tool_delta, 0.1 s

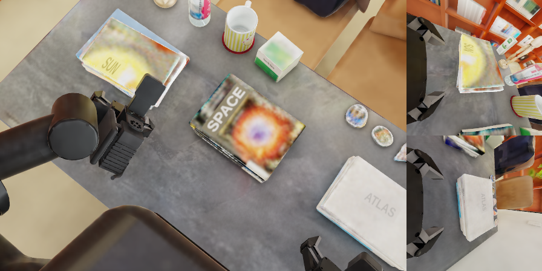R 288 830 -45, 50 73 47, 71 -3 -70, 107. L -186 818 286, -17 76 63, 80 48 -37, 107. Camera 907, 0 97 26, 100 0 0

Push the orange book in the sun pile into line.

R500500500500500500500 L533524503512496505500
